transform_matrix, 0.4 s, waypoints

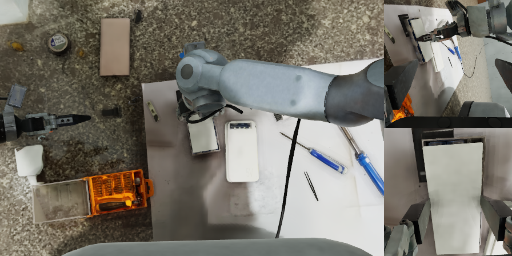R 399 -19 30, 0 1 -100, 13 -99 -1, 56. L 359 208 204, 17 -94 -30, -21 -33 92, 85. Camera 105 7 1191, 23 -1 -97, -3 -100 0
right matrix: 0.992 0.129 -0.004 0.399 0.129 -0.992 0.009 -0.019 -0.003 -0.009 -1.000 0.030; gripper: 0.056
left matrix: 0.961 -0.212 0.175 0.359 0.097 -0.332 -0.938 0.208 0.257 0.919 -0.299 0.204; gripper: 0.085

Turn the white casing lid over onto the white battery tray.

right matrix: 0.992 0.129 -0.004 0.399 0.129 -0.992 0.008 -0.020 -0.003 -0.008 -1.000 0.029; gripper: 0.080
left matrix: 0.961 -0.213 0.175 0.359 0.097 -0.334 -0.938 0.208 0.258 0.918 -0.300 0.204
